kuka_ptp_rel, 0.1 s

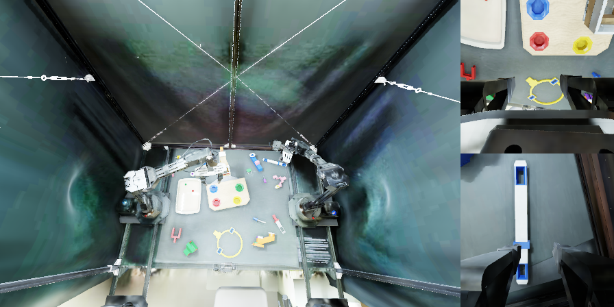R joints -78 5 30 19 48 -73, 339 -341 63, 8 26 -96, 96 -28 1, 31. L joints 21 9 -18 -15 101 -84, 83 92 274, -25 -5 -97, 21 -98 -1, 53. Camera -218 19 1240, 44 -2 -90, 1 -100 2

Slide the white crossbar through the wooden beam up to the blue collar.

R: PTP_REL {A1 -0.26, A2 0.04, A3 0.10, A4 -0.12, A5 -0.04, A6 -0.15}
R: GRIP(32.3)
L: GRIP(53.4)
